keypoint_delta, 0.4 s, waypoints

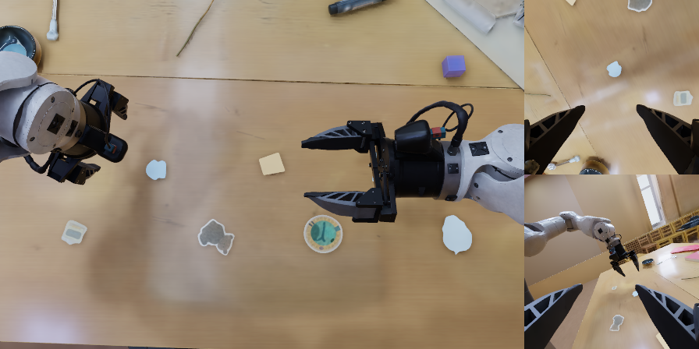R 63 651 153, -100 1 0, 1 42 91, 82. L -240 764 231, 9 99 11, -46 14 -88, 82. Camera 858, 0 97 23, 100 0 0

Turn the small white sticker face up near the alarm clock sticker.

R500500500500500500500500500 L567531497450485484501521448
